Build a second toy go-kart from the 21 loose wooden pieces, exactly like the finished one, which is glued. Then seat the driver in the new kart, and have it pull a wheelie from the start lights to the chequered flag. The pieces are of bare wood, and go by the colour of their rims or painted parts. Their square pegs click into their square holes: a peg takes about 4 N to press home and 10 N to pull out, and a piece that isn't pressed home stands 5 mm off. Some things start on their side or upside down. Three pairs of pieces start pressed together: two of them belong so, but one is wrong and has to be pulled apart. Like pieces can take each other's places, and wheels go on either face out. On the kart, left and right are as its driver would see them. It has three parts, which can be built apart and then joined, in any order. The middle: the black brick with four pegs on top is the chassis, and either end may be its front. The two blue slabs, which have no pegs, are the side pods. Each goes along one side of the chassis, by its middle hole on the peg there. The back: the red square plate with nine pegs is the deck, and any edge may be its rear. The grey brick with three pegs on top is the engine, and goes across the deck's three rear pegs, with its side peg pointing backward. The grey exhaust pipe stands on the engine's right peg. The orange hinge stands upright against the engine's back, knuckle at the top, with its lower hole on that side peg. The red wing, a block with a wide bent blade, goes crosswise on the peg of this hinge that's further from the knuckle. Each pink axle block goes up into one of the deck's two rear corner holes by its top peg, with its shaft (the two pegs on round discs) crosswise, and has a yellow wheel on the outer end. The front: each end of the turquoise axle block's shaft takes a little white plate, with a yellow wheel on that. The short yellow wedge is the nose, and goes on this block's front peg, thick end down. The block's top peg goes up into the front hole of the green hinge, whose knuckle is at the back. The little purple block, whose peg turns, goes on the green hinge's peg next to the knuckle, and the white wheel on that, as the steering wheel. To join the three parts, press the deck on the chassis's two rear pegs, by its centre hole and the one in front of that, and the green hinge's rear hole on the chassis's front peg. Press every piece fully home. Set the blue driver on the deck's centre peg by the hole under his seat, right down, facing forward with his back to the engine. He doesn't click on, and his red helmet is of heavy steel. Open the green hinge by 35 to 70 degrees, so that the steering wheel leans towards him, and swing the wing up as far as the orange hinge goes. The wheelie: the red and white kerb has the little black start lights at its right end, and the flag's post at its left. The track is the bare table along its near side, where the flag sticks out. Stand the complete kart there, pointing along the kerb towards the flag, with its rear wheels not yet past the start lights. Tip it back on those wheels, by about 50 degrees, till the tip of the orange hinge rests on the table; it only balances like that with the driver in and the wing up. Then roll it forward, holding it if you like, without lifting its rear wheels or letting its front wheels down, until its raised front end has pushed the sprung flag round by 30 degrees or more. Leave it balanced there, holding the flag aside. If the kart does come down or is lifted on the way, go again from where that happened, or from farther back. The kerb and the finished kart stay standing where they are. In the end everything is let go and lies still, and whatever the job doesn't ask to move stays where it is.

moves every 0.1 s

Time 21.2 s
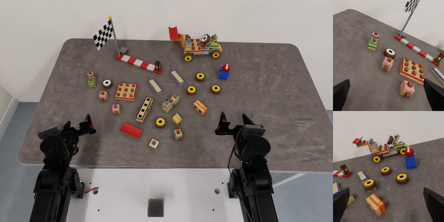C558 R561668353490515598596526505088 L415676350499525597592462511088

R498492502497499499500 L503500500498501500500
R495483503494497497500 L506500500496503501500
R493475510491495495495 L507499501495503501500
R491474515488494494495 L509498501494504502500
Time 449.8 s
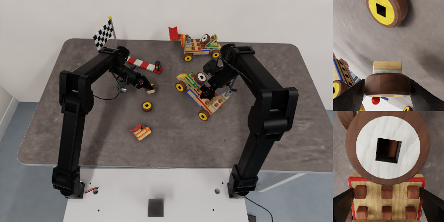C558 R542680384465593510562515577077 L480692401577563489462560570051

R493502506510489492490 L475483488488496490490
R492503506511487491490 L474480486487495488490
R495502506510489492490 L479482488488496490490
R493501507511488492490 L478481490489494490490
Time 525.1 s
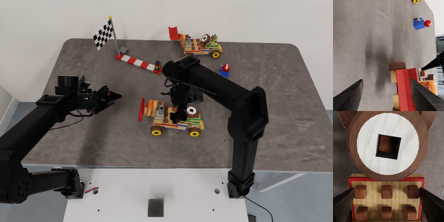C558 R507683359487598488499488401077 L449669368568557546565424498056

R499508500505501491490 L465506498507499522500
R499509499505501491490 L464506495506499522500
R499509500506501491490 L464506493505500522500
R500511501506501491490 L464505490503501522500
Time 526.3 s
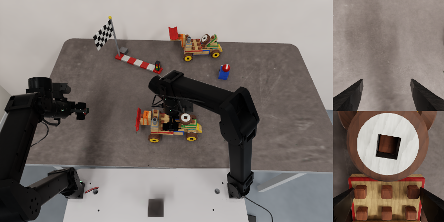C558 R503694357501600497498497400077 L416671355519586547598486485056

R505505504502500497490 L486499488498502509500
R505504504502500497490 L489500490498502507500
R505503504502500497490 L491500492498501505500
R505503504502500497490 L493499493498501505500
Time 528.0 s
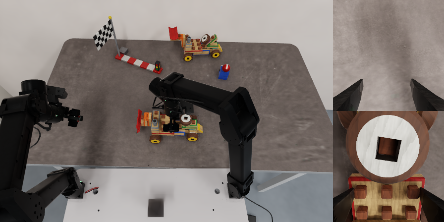C558 R504696357502600498498498400077 L409670349508590542598501480056

R503501502
hold
hold
hold
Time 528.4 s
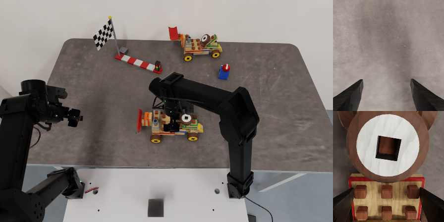C558 R504696358503600499498499400077 L409670349508590542598501481056

R500500500500500500514
R500500500500500500512
R500500500500500500509
R497500497
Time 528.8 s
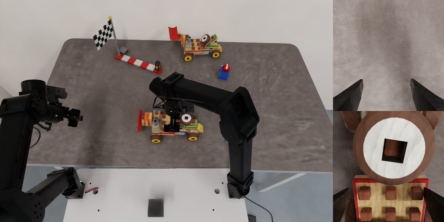C558 R505696359504600500497501400087 L409670349508590542598501481056

R498500497
R498500497
R498500497
R497489498 L504494504499503500500
R496478498 L508488507499506500500
R506471501499494502500 L513485511499509501500
R516469503500489503500 L516486511499511501500
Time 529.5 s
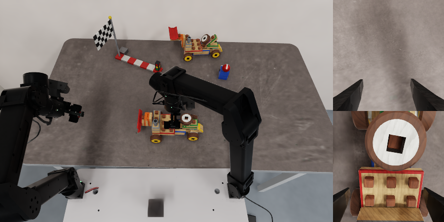C558 R506688359502600500501500400087 L413666352510591541596501474056

R516476504500490502500 L512491508499509501500
R519480505501487503500 L515492510499511501511
R525481505501482504500 L521492514499514501511
R520485504501486503500 L517494511499511501506
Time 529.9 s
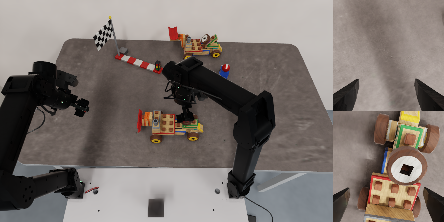C558 R514680363497600503517503401087 L419663357515592537592501460066

R521487503502484502500 L519496510499511501512
R525487503503481503500 L526494513499515501512
R532483505505479503500 L531495515499517502516
R531484503505477502500 L533497514498518502511
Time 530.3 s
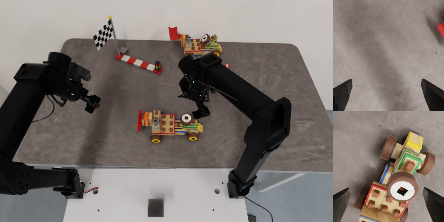C558 R524675364493600506538508408087 L429661363520593532583502444085

R530486501505477502500 L534499512498518502505
R530488500506477501500 L535500511498517502500
R529489498507477501500 L536501509498517502500
R528490497507477500500 L537502508499517502500
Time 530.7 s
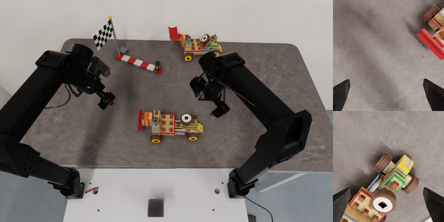C558 R537670363490599510560514421087 L443661367524594525569502427087

R516493500506484500500 L523502504499511501500
R515494500506485500500 L524503502499511501500
R519495498507483500500 L531504503499514501500
R516494499506487500500 L526504501499512501500
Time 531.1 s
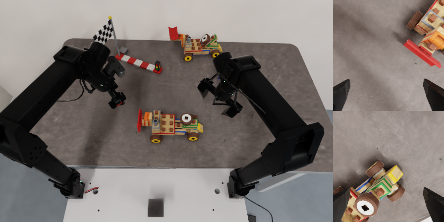C558 R544669362489598515574518435087 L454662369526594520557502418087

R514495499507485499500 L526504500499511501500
R517496497508483498500 L533505499499513501500
R515496498507486498500 L528506499499512501500
R514496499507486498500 L527507498499512501500
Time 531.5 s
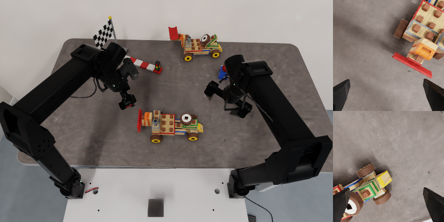C558 R551668360489598519584520449087 L464664369527595516544502410087

R516497497508484498500 L532507497499513501500
R514497498507486498500 L529507495499512501500
R513497498508485497500 L528508494499511501500
R514499497509484496500 L531509493499512502500
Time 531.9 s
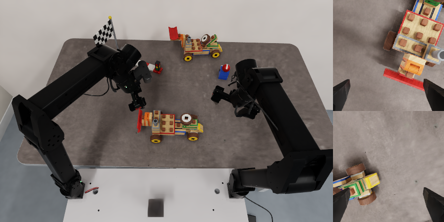C558 R558668357489596524592519465087 L476666368528595511531502405087

R512498498508487497500 L527509493499511502500
R512498498508486496500 L526511491499511501500
R514499497509484495500 L530512490499512501500
R511499498507486496500 L527511491499511501500
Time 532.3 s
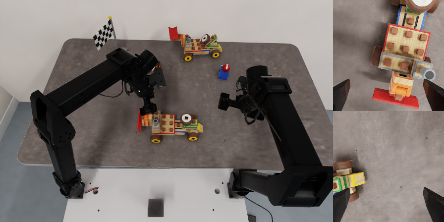C558 R563669355491595529597516480087 L485670365528596507519501402087

R510499498508486495500 L526513490499511501500
R512500496509485494500 L527516489499511501500
R510499497508487495500 L525515489499510501500
R508499499507488495500 L520516491499508501500
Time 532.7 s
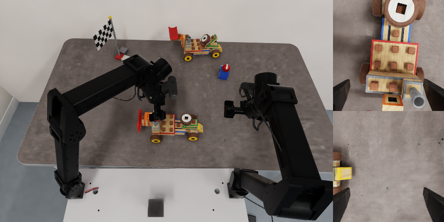C558 R569671351493594534600508498087 L496675360526596502505500400087

R506498500506489496500 L515515494500506500500
R506498500506490496500 L513516495500506500500
R504498501506492497500 L511514495500505500500
R502497502505494498500 L508510497499504500500
